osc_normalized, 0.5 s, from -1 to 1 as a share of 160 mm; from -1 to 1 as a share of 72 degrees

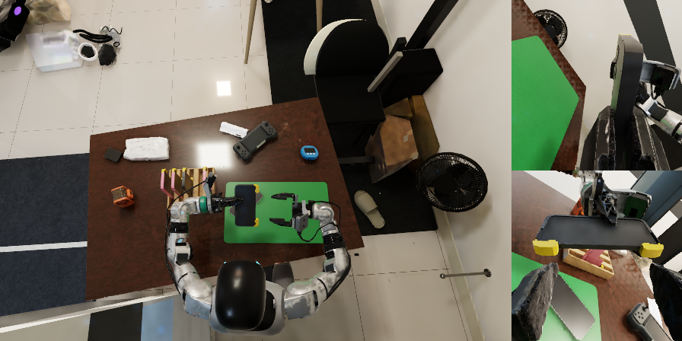R 283 -82 211, 9 99 -6, 84 -4 54, 76. L 313 41 208, 10 -99 5, -54 -1 84, 10. Camera 73 -29 1151, 35 1 -94, 0 -100 -1

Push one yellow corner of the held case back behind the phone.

[0.000, 0.000, 0.000, 0.000, 0.000, 0.000, -0.97, -0.028, -0.046, -0.018, -0.020, 0.018, -0.047, 1.00]
